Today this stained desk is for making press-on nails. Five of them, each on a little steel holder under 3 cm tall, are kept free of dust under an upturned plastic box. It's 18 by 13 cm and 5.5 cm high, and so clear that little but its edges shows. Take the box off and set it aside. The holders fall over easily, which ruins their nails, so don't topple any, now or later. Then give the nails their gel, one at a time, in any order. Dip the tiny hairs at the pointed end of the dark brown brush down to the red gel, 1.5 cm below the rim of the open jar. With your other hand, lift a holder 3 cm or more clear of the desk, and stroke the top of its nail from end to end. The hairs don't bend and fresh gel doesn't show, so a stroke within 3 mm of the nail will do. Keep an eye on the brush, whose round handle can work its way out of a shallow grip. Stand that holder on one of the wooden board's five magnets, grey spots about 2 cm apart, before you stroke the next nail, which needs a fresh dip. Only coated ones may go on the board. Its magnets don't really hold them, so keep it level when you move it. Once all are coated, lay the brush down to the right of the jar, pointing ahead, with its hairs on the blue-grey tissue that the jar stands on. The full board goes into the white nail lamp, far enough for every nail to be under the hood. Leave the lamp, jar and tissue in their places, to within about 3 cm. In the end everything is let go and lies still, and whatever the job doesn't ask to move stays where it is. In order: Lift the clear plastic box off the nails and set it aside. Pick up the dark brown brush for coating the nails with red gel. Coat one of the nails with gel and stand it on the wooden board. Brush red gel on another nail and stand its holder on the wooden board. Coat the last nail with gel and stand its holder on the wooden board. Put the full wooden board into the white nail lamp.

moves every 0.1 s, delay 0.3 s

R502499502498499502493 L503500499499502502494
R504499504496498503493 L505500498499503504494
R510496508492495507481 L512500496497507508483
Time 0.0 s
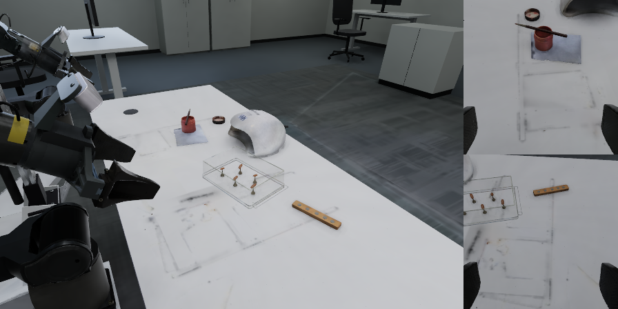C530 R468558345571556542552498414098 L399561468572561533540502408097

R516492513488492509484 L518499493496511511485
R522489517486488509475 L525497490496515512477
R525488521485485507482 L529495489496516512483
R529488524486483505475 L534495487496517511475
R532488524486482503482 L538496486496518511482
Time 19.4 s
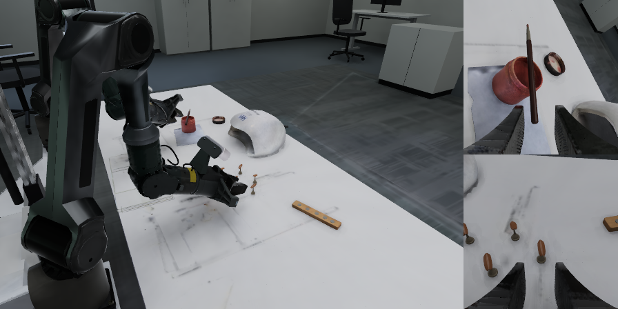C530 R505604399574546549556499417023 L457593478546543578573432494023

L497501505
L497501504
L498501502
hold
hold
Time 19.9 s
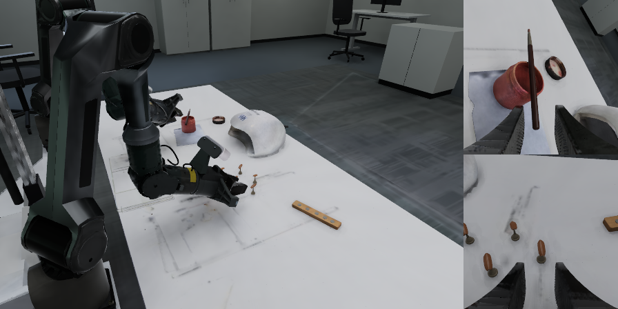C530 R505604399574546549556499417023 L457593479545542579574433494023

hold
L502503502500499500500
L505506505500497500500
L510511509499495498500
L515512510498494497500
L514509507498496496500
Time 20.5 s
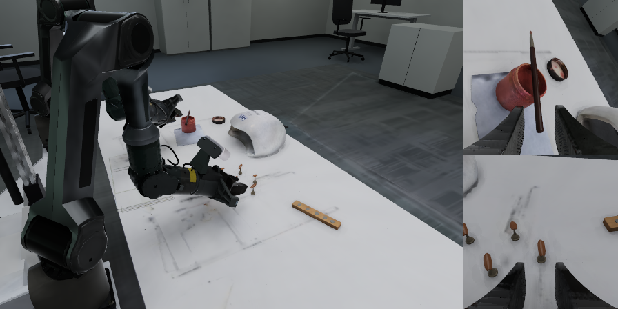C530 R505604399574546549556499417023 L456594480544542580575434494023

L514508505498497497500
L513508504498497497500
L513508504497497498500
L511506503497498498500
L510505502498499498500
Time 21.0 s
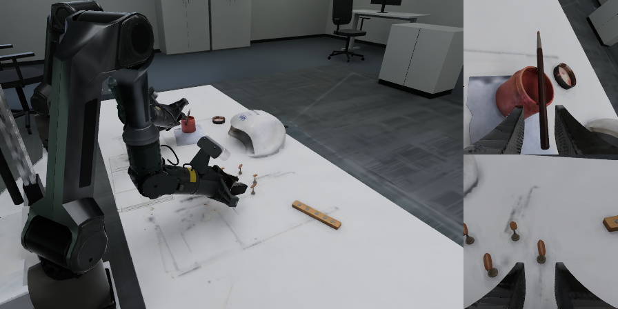C530 R505604399574546549556499417023 L459598485539541582574432499023

L510505502
L510506502
L509505501
L509504501497501498500
L508502499497501498500
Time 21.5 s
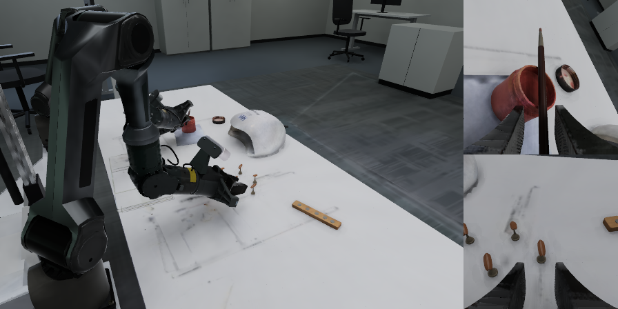C530 R505604399574546549556499417023 L461600487537541583573432501023

L507501498
L506501497
L505501497
L505501497
L504501498
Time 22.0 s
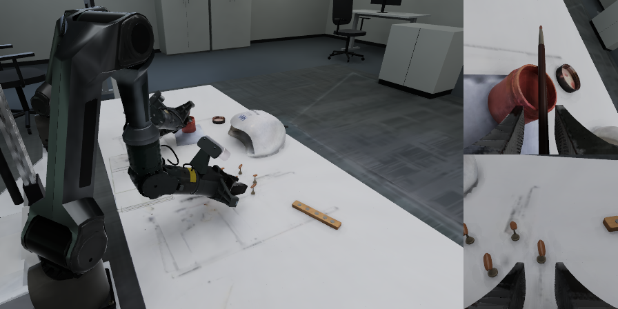C530 R505604399574546549556499417023 L462602488537541583573431502023

L503500499
hold
hold
hold
hold
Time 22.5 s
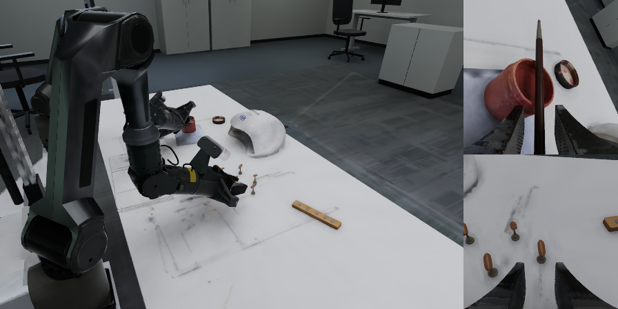C530 R505604399574546549556499417023 L464602488538543582572431502023

L500500500500500500488
L500500500500500500488
L500500500500500500493
hold
hold
hold
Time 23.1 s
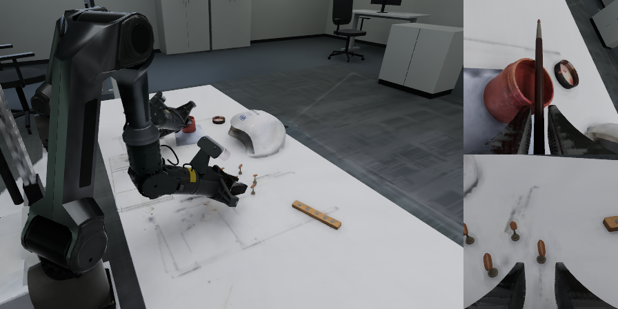C530 R505604399574546549556499417023 L464602488538543582572431502012

L500500500500500500488
L500500500500500500488
L500500499500500500494
L500500500500500500494
L500500500500500500494
hold
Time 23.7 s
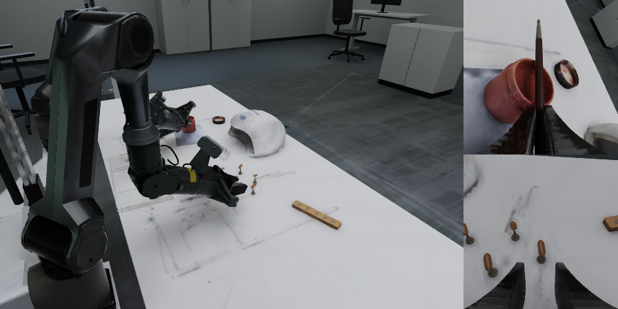C530 R505604399574546549556499417023 L464602488538543582572431502006

hold
L500496500
L500492500
L499483500500501501494
L499476500500502502494
L495477501498507504494
L492483502496512507494
L488490502494517509494
L489494501494520511494
L489495500494522511494
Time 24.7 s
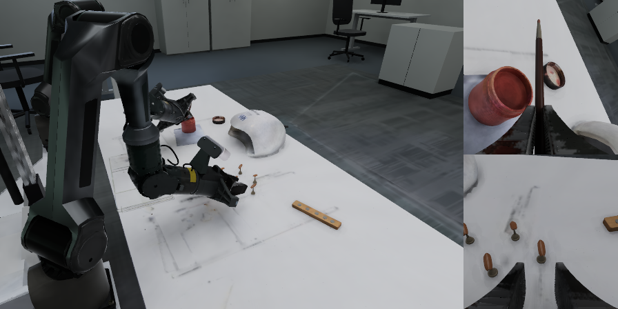C530 R505604399574546549556499417023 L465596487541543580572431501006

L489495500494523510494
L488494500495524510494
L487494499496525510494
L487494499498525510494
L486495498499525511494
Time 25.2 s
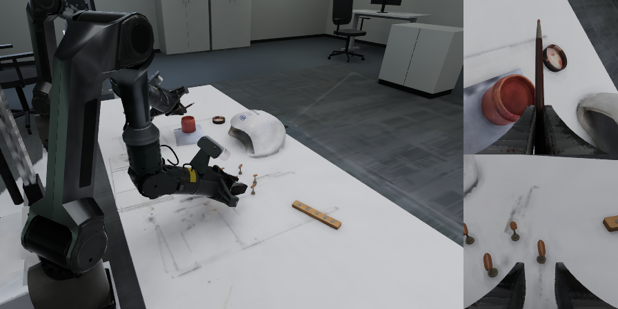C530 R505604399574546549556499417023 L460592488554558561579440487006

L486495498501525511494
L485494498502525511494
L485495498503524512494
L485495498504524513494
L486495498505523513494
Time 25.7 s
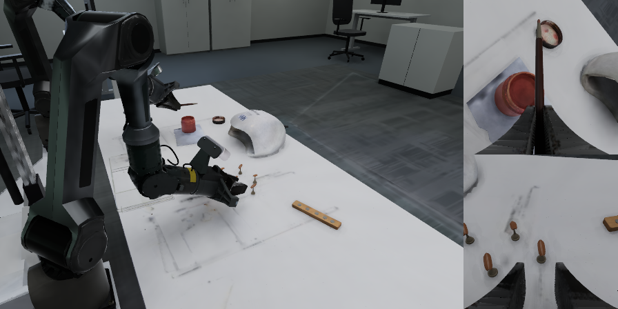C530 R505604399574546549556499417023 L456589489562568538578449464006

L489492498505523512494
L491490499506523512494
L490490500507522512494
L490491500507522512494
L490492500507521512494
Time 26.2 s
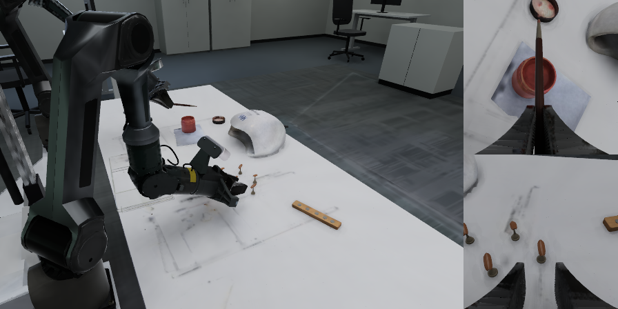C530 R505604399574546549556499417023 L450588489559578521570464438006

L491492499507521513494
L491492500506521513494
L491492500506521514494
L491493500506521514494
L490496500506520514494
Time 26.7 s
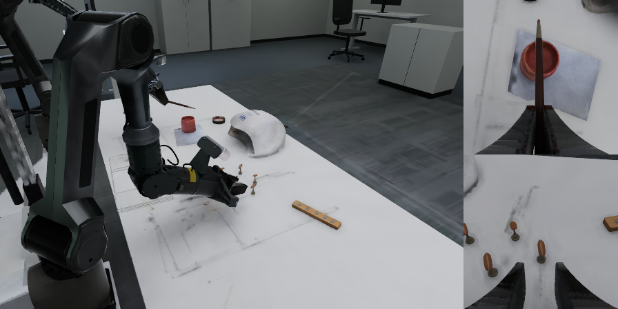C530 R505604399574546549556499417023 L446585489549586511553481418006

L490498500506519514494
L492498500504515512494
L495498500503511509494
L497499499501507505494
L499500498500504502494
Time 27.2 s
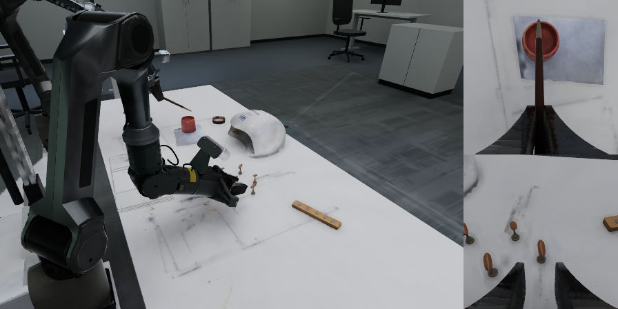C530 R505604399574546549556499417023 L442582490535593507531496405006

L500501497
L501500497
L501500497
L501500498
hold
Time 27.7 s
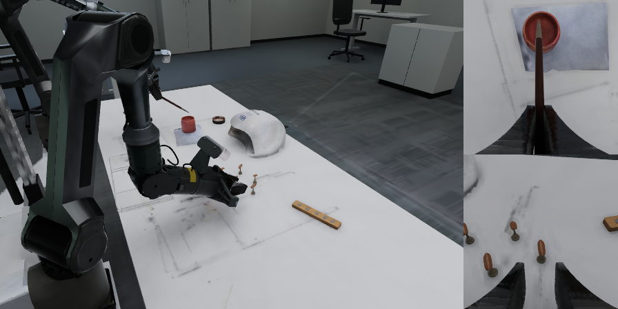C530 R505604399574546549556499417023 L441582491530595507524499403006

hold
hold
hold
hold
R502502501 L500503500
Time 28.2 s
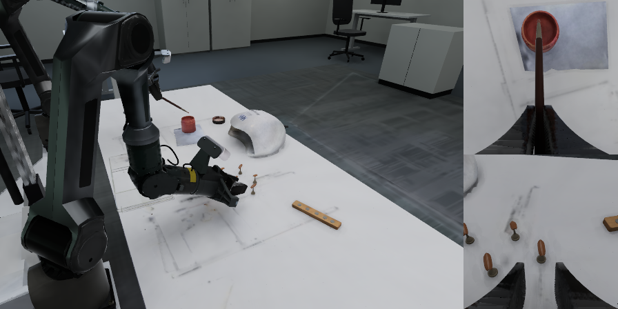C530 R505604399574546549556499417023 L441582490530595506523499403006

R504505502 L501505500
R504505503 L502506500
R506504505 L502507500
R507502507 L502508500
R508502508503501499500 L501509500
R508502508503501499500 L501510499
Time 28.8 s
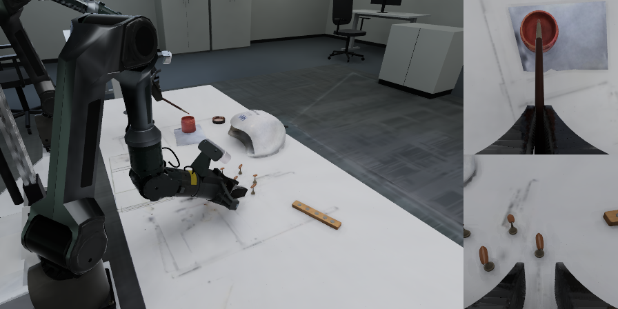C530 R505606398573547549556498417023 L441583490530595505523498403006

R509502508 L500511499
R508501507 L500509499
R508501507 L499509500
R508501507 L499509499
R508501507 L499509499
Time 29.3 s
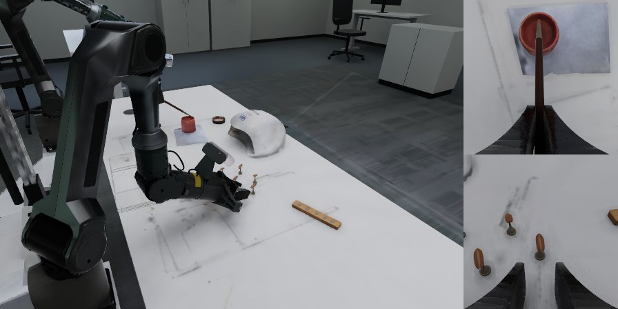C530 R507608400573547549556498417023 L442585490530595506523498403006

R509502508 L499509499
R508501507 L499508499
R508501507 L498508499
R509500507 L498508499
R510500508 L498508499
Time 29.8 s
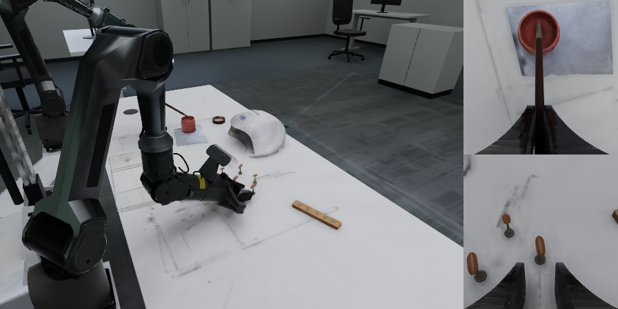C530 R510611401573547549556498417023 L443587490530595506523498403006

R508499507 L498506499
R507500506 L498505499
R507502506 L498505499
R506501506 L498505499
R506501506 L498505499
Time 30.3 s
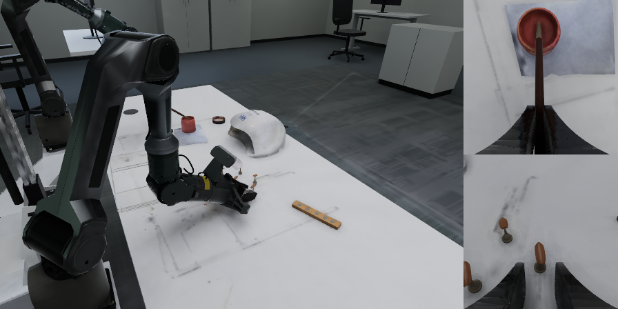C530 R512612403574547549556499417023 L443589490530595506523498403006

R506501506 L499503500
R506502505
R505503503 L499502499
R500500500 L500500500
R500500500
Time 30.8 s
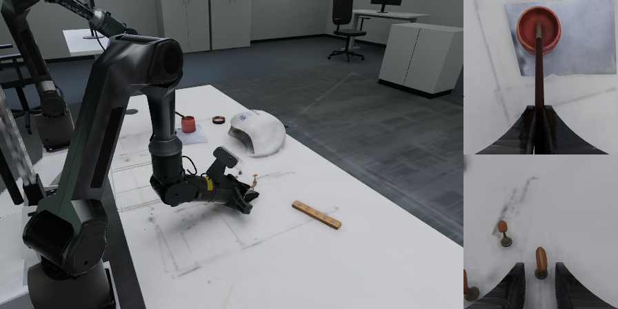C530 R513613404574546549556499417023 L443590490530595506523499403006

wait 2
R500500500
R500499500
R501499501
R502499501
R502499501
R502500501
R502500501
R502501501
R502501501
R502501501
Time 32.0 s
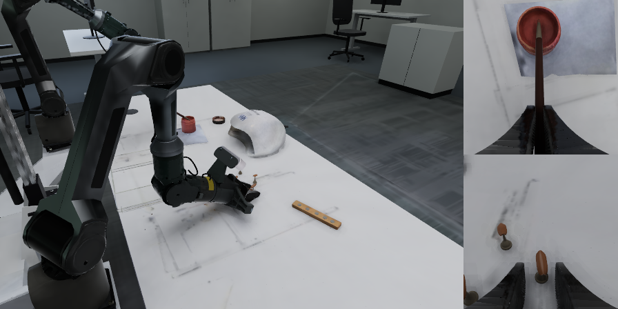C530 R514613405574545549556499417023 L443590490530595506523499403006

R502501501
R502500501
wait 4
R499500500500500500492 L500494500
R499500500500500500492 L500489500
R499500500500500500490 L500485500
R499500500500500500493 L500483501
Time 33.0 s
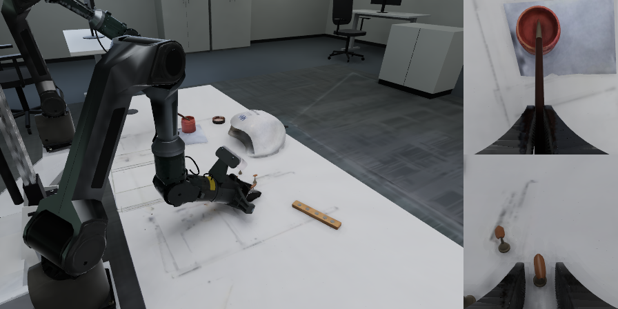C530 R515613405574546549555500417021 L443590490530595506523498403006

R499499500 L502483501501499497494
R500499500 L503486501501499497494
L503487501501499497494
L502486502502499497494
L502484502502499497494
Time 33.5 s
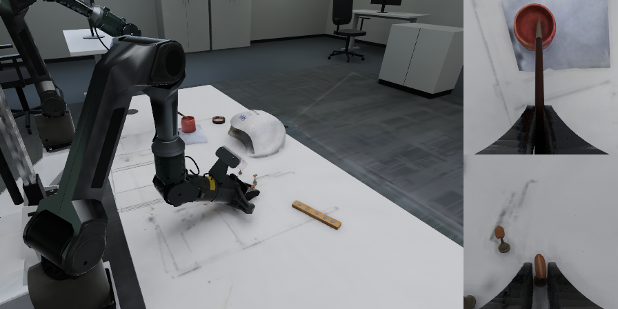C530 R515613405574546549555500417010 L442587489528596504522498402006

L502484502502499497494
L503488502501499497494
L503491502501499497494
L503492502501499497494
L503493502501499497494
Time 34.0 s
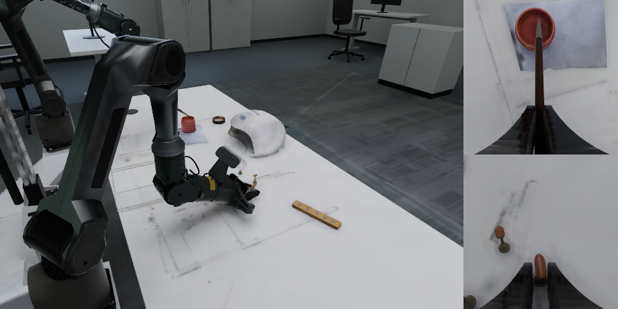C530 R515613405574546549555500417010 L442584489528596505522498402006

L503493502501499497494
L503494502
L502496502
L501497501
hold
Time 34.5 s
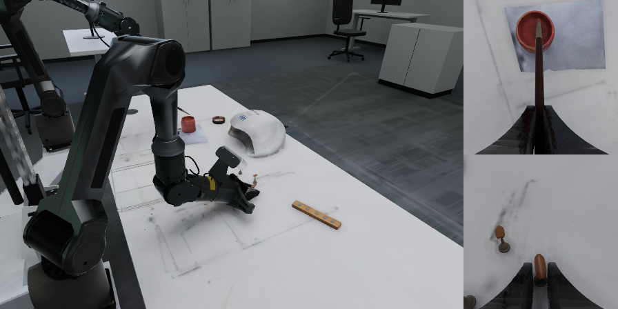C530 R515613405574546549555500417010 L442583489529596505522499402006

hold
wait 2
R500498500 L501500499
R500496500 L502499498
R500486500 L504498496500501500494
R500478500 L506497494500503500494
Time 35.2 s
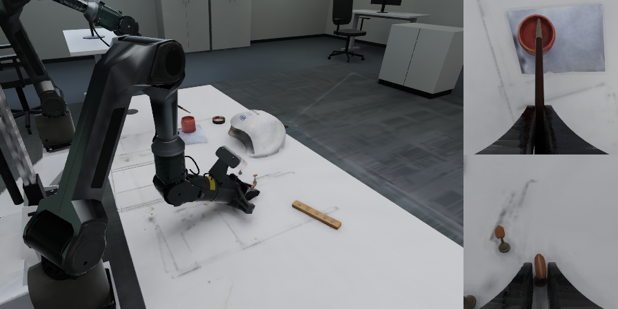C530 R515613405574546549555500417010 L442582490530595505522498403006

R495474505498497498500 L513497487501510500494
R490475510497494497500 L519498480501517501494
R481483520495489496495 L523500476500522502494
R474490528494485494500 L525503474500524503494
R479496523495488495500 L517504480500518503494
